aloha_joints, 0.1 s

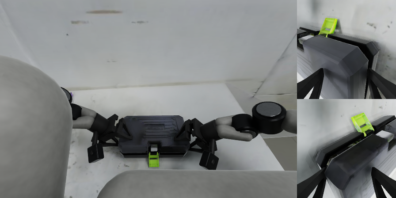R joints -35 78 -66 -135 -53 -26 -24, 310 -54 77, 7 63 -77, 17 75 63, 65. L joints -43 79 -66 -117 -62 -49 -5, 320 153 77, -6 -64 -77, -5 77 -64, 62. Torso joints 560. Base. Camera 62 60 543, 70 1 -71, 1 -100 -1
[-0.754, 1.379, -1.151, -2.034, -1.076, -0.856, -0.080, 0.69, -0.606, 1.356, -1.157, -2.349, -0.918, -0.446, -0.427, 0.72, 0.560, 0.000, 0.000, 0.000]

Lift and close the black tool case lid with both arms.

[-0.728, 1.369, -1.144, -2.034, -1.158, -0.849, -0.032, 0.69, -0.584, 1.339, -1.157, -2.336, -0.980, -0.460, -0.406, 0.70, 0.560, 0.000, 0.000, 0.000]
